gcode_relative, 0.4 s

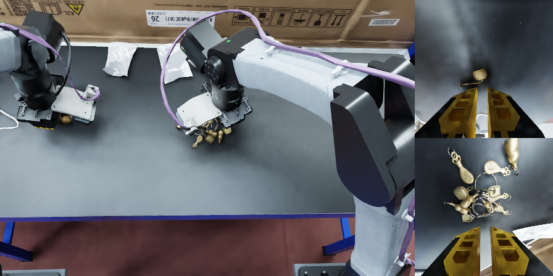R 343 -88 32, 14 -8 -99, 87 48 9, 11. L 338 275 13, -1 12 -99, -100 6 2, 12. Camera 0 3 704, 39 -7 -92, -2 -100 7

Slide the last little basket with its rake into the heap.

T1 G91 G1 X-10.3 Y-33.4 Z18.6 A0.1 B0.8 C-3.4 S90.6
T2 G91 G1 X0.7 Y-3.9 Z5.2 A0.0 B0.0 C0.0 S10.6
